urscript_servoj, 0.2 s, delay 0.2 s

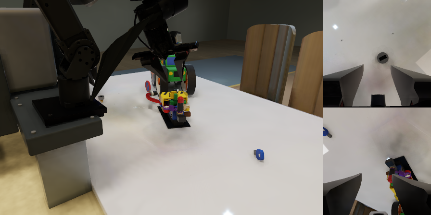R joints -6 65 30 -28 -3 -38, 248 -272 222, 41 2 -91, -49 85 -20, 44. L joints 18 104 15 22 23 -125, 243 261 94, 42 -24 -87, -66 -75 -11, 46. Camera -146 -737 383, 56 74 -37, 79 -61 0
servoj([-0.0986, 1.1371, 0.5172, -0.4887, -0.0468, -0.6651]) # right
rq_move(122) # right
servoj([0.3098, 1.8200, 0.2672, 0.3889, 0.4000, -2.1830]) # left
rq_move(117) # left

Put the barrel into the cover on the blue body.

servoj([-0.0988, 1.1366, 0.5172, -0.4886, -0.0396, -0.6620]) # right
rq_move(120) # right
servoj([0.2931, 2.0081, 0.2556, 0.5893, 0.4261, -2.3873]) # left
rq_move(121) # left
